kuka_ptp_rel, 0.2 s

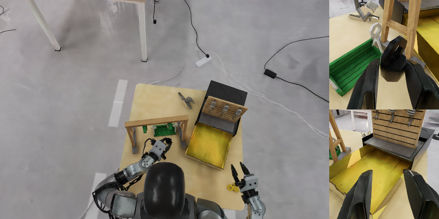R joints 48 -49 -24 -15 60 -25 37, 183 -298 163, 94 30 -17, 30 -95 -1, 34. L joints -27 43 -44 -29 -43 22 23, 290 3 88, 77 -56 -31, -60 -80 -1, 28. Camera 9 22 1073, 42 1 -91, 7 -100 2

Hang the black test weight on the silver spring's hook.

R: GRIP(34.0)
L: PTP_REL {A1 -2.86, A2 -4.31, A3 3.37, A4 0.03, A5 -2.67, A6 6.55, A7 2.05}
L: GRIP(0.5)
